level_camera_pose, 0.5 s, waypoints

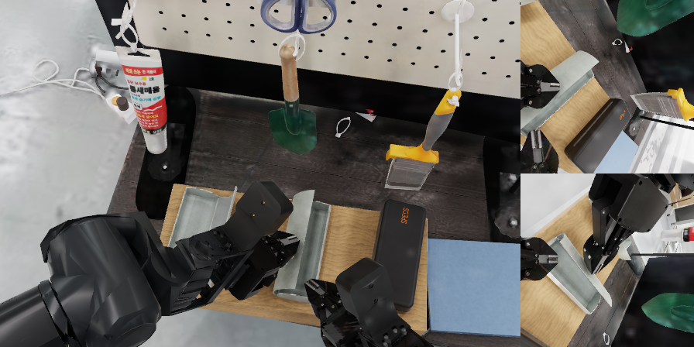R 76 746 222, -47 60 65, 81 0 58, 0. L 34 731 286, 59 67 45, 61 0 -80, 0. Camera 856, 0 88 48, 100 0 0
R519686306453560565581500558000 L509683321559567545561500420000

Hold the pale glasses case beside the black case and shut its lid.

R524680299453559566581500558000 L514685320559567545561500420000
